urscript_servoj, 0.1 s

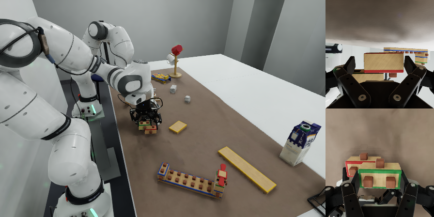R joints -3 -27 43 -154 26 131 122, 298 -157 76, 0 0 -100, -98 19 0, 64. L joints -16 27 -36 -125 -100 138 -32, 321 -158 34, -21 -91 -36, 98 -21 -4, 87. Camera 146 -903 647, 28 80 -53, 95 -33 0
servoj([-0.0529, -0.4719, 0.7566, -2.6838, 0.4469, 2.2824, 2.1233]) # right
rq_move(70) # right
servoj([-0.2866, 0.4791, -0.6202, -2.1792, -1.7446, 2.4022, -0.5593]) # left
rq_move(2) # left

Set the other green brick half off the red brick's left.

rq_move(184) # right
servoj([-0.2938, 0.5046, -0.6214, -2.1590, -1.7789, 2.4143, -0.5393]) # left
rq_move(1) # left
